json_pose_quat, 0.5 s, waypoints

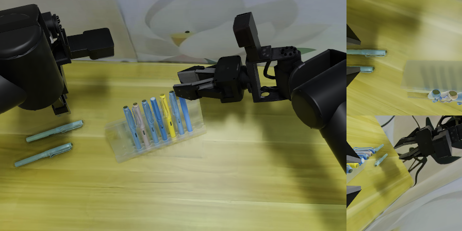R 414 26 133, 3 93 -37, 85 -21 -48, 34. L 374 276 121, -26 2 -97, -91 -33 24, 33. Camera 157 44 839, 26 0 -97, 1 -100 0
{"right": {"position": [0.414, 0.026, 0.133], "rotation": [0.484, -0.726, -0.399, -0.284], "gripper": 0.034}, "left": {"position": [0.374, 0.276, 0.121], "rotation": [0.069, 0.809, -0.573, -0.113], "gripper": 0.033}}

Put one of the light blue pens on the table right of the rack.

{"right": {"position": [0.405, 0.025, 0.119], "rotation": [0.480, -0.731, -0.391, -0.285], "gripper": 0.000}, "left": {"rotation": [0.070, 0.809, -0.572, -0.114]}}
